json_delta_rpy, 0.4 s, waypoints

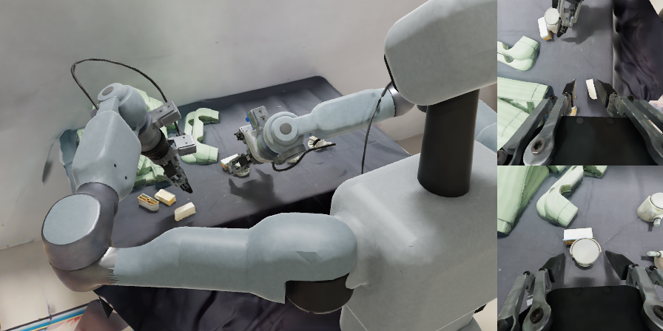R 611 16 17, 63 4 -77, 7 -100 0, 80. L 537 204 88, 6 -43 -90, -99 10 -11, 38. Camera -367 515 900, 69 -37 -62, -47 -88 0

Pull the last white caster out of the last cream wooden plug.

{"right": {"position": {"x": 0.6, "y": -0.2, "z": 1.5}, "rotation": {"roll": 0.0, "pitch": -0.1, "yaw": -0.1}, "grip": 0.39}, "left": {"position": {"x": 0.0, "y": 0.0, "z": -0.1}, "rotation": {"roll": 0.0, "pitch": 0.0, "yaw": 0.1}, "grip": 0.78}}
